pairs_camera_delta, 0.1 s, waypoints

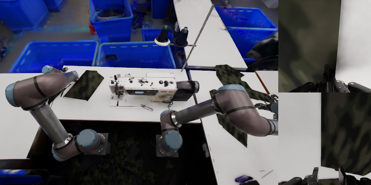R 941 117 999, -4 10 99, -96 -29 -1, 42. L -635 -116 1270, 29 20 93, -91 -25 34, 9. Camera 1065, 1 -52 -86

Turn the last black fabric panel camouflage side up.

R: position x=+0 y=+0 z=+0 rotation rx=+0.1 ry=+0.1 rz=+0.2 grip=+1 | L: position x=-1 y=+1 z=+2 rotation rx=-0.2 ry=+0.1 rz=-0.1 grip=-9
